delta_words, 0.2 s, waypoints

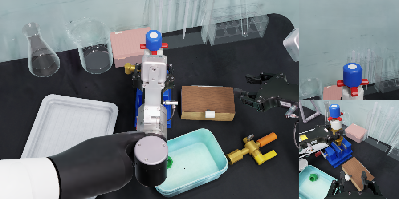R 196 638 429, -66 50 57, 65 0 76, 36. L 9 673 515, 3 15 99, 100 0 -3, 35. Camera 852, 0 85 53, 100 0 0

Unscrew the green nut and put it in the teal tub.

R close 1 L down 8 tipaway 0 close 14
